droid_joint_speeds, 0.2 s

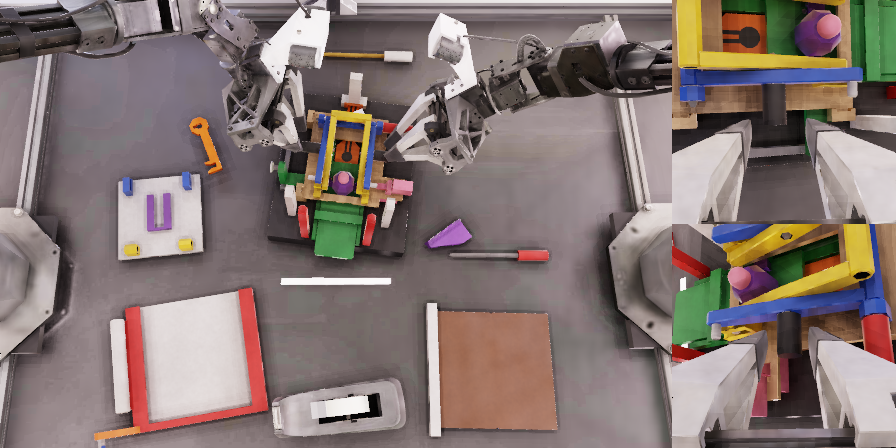R joints -43 11 40 90 44 -94, 164 -84 79, -21 80 -56, 85 -13 -50, 23. L joints 37 16 16 -39 53 65, 180 50 89, -29 -46 -84, -96 15 25, 29. Camera -161 14 798, 30 -2 -96, -1 -100 1

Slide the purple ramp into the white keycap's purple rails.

[0.11, -0.61, 0.35, -0.12, -0.40, 0.41, 0.61, -0.06, -0.28, 0.01, 0.37, 0.29, -0.03, 0.50]
